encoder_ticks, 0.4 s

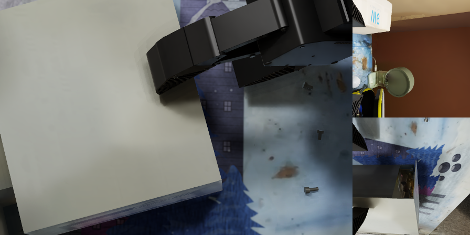R joints -87 -33 132 -92 38 -23 -6, 325 -11 53, -13 70 -70, -14 69 71, 84. L joints 21 10 4 -137 9 38 -5, 471 223 213, 95 -16 -28, -17 -99 0, 94. Camera 152 -18 854, 18 3 -98, -8 -100 -4
1056,1670,3545,1005,2483,1784,1975,84,2282,2166,2091,491,2155,2478,1988,94

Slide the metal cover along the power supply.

1052,1665,3551,1004,2485,1781,1981,82,2282,2166,2091,491,2155,2478,1988,94
